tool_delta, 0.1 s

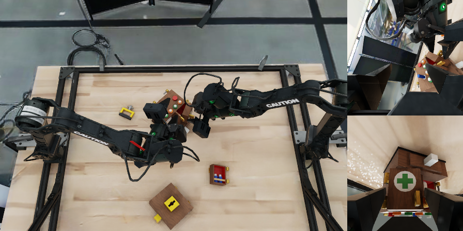R 59 936 441, -67 71 23, -32 0 -95, 59. L -17 819 398, 36 21 91, 30 90 -32, 77. Camera 1022, -1 91 42, 100 1 0

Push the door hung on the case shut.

R505504467500496500499 L500500500500500500501
